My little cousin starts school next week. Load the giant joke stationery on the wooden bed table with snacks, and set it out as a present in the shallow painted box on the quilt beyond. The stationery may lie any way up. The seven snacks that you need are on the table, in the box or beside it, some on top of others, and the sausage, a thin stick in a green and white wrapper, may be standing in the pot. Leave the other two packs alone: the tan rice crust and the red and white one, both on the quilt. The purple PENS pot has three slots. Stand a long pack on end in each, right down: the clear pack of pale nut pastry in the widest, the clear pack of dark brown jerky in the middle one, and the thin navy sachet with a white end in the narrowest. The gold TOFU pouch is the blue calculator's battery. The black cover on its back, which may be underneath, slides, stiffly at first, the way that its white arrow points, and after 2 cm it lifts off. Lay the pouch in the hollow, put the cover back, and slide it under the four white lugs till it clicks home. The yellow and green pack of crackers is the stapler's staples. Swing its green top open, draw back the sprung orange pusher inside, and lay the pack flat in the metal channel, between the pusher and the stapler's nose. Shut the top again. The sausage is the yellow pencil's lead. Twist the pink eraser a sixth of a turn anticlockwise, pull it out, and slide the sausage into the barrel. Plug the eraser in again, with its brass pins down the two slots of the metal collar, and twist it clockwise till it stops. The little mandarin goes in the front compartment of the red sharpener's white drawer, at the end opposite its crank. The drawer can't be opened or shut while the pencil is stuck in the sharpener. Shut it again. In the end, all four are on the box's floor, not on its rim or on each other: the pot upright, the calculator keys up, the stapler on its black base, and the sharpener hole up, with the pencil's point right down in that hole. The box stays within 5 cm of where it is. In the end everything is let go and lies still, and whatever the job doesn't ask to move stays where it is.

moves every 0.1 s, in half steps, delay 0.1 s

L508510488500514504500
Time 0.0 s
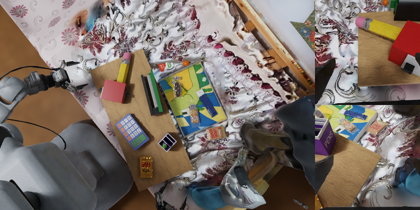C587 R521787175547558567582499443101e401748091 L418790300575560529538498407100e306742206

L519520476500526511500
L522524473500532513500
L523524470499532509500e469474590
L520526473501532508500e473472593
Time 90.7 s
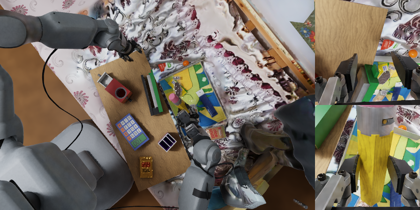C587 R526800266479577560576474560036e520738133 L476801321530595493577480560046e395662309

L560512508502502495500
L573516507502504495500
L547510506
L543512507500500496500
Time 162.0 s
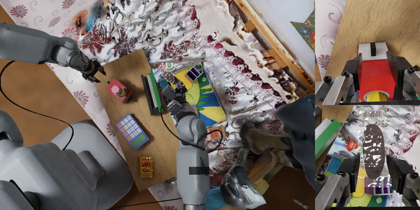C587 R513781293483572567562455564038e530710154 L435800295525595482562498578034e359658306

R482452502499470475490e502472516
R484456502500470477490
R494466496499470475490
R502476493497470474490
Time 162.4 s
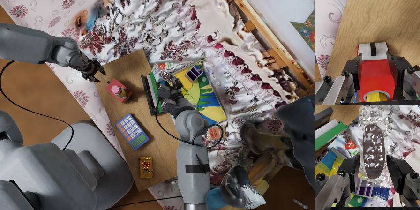C587 R509773293482576562536446576038e531704157 L435800295525595482562498578034e359658306

R513484489496472472490
R522486490496474472490
R534494488496474472490
R543496489495474470490
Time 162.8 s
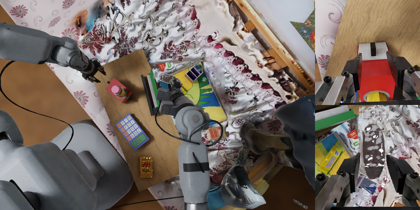C587 R512771291485581556508444583038e531697160 L435800295525595482562498578034e359658306

R553500487493476470490
R556500490493478470490e498490511
R564500494495480468490e498494511
R561500499495478470490
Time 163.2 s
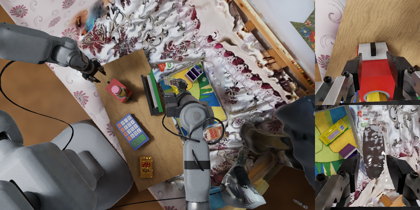C587 R525772288496587550477451584038e530692163 L435800295525595482562498578034e359658306

R564502500493480469490
R570502500492482467490
R563504502492482467490
R559508504494482466490
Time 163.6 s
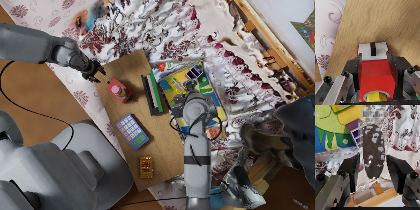C587 R536773288508589545457462582038e529690166 L435800295525595482562498578034e359658306

R551514505494482466490e497506516
R546520502494484466490e497510516
R529530504493486469490
R518534504494488472490
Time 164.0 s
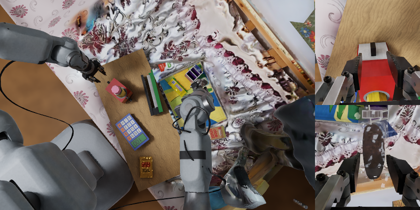C587 R548776288526586543440480577038e529690169 L435800295525595482562498578034e359658306

R510530503494490479490
R506526500496494484490
R503522501498496488490
R500520500498496490490
